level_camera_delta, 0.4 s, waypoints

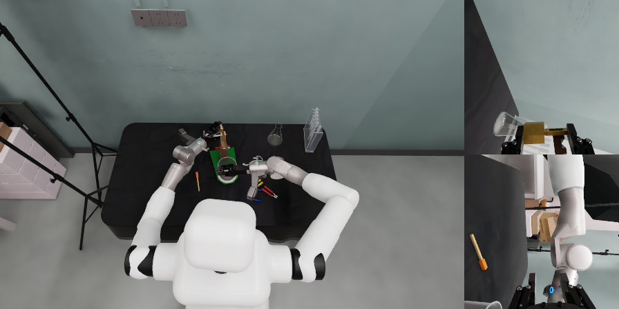R -38 1053 554, -99 17 1, -17 -99 1, 33. L -45 1068 807, 58 22 79, -4 -95 30, 56. Camera 1243, 1 85 52, 100 -2 0

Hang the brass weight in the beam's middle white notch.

R500500500500500500501 L497499502502521492496
